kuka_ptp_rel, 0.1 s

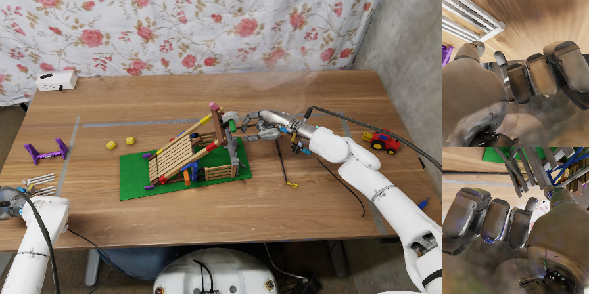R joints -37 -51 -32 -86 1 17 18, 590 -114 145, -3 75 -66, -100 -4 0, 17, tips -42 -151 237, -39 -175 237, -19 -148 138, 2 -149 134, 22 -157 126. L joints 60 32 0 -98 -10 68 46, 493 605 33, 49 13 -86, -26 97 0, 18, tips -69 155 224, -68 180 224, -35 155 127, -17 158 124, 2 165 116. Camera 33 -8 896, 56 -3 -83, -6 -100 0

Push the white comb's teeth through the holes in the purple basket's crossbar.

R: GRIP(19.0)
L: PTP_REL {A1 -0.95, A2 -0.77, A3 0.60, A4 1.76, A5 0.69, A6 -0.74, A7 0.62}
L: GRIP(20.1)
